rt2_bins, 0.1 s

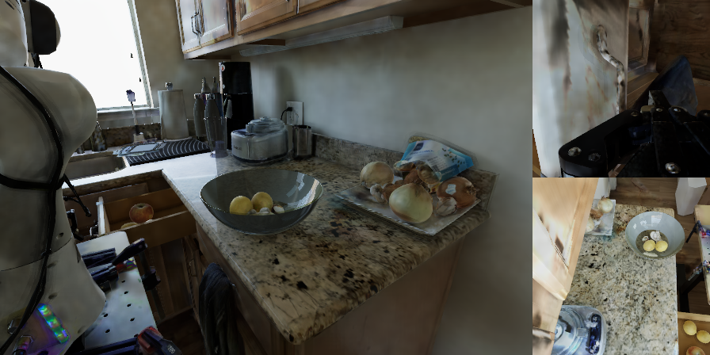R 3 498 -130, 58 -2 -81, -81 4 -58, 0. Camera 112 -474 348, 52 77 -36, 82 -57 -3

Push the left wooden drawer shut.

0 135 128 128 128 128 128 255
